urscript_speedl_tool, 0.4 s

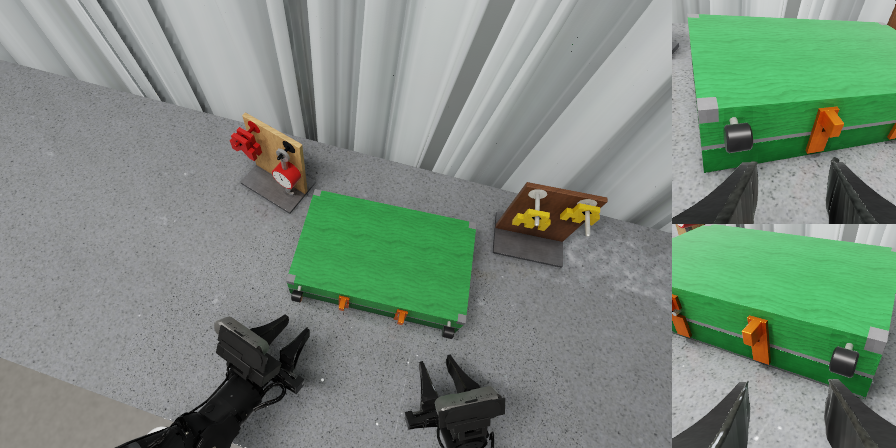R 162 718 108, -18 34 92, 98 0 19, 39. L -73 718 167, 57 34 75, 82 -17 -55, 39. Camera 807, 0 89 45, 100 0 0

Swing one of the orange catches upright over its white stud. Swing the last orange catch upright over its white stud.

speedl(in_tool([0.001, 0.001, -0.002, 0.00, 0.01, 0.00]), a=5) # right
rq_move(153) # right
speedl(in_tool([0.001, 0.000, 0.000, 0.00, 0.00, 0.01]), a=5) # left
rq_move(153) # left
